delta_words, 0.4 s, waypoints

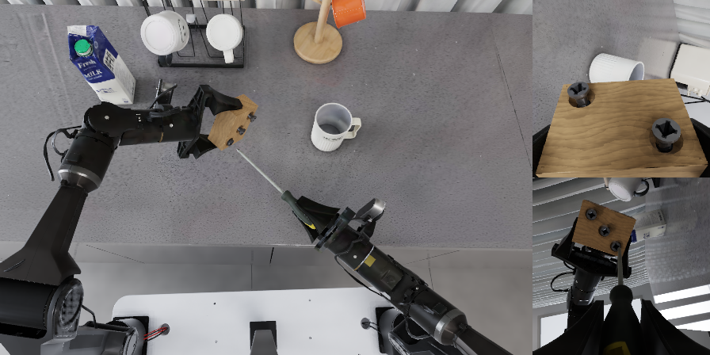R 77 629 156, -76 2 65, -14 97 -19, 27. L -73 600 317, 80 51 31, 39 -84 37, 88. Camera 789, 1 94 33, 100 -1 0

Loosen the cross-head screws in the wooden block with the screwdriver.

R right 1 up 2 tipaway 0 close 27 L right 3 up 1 cw 1 tipright 1 close 41
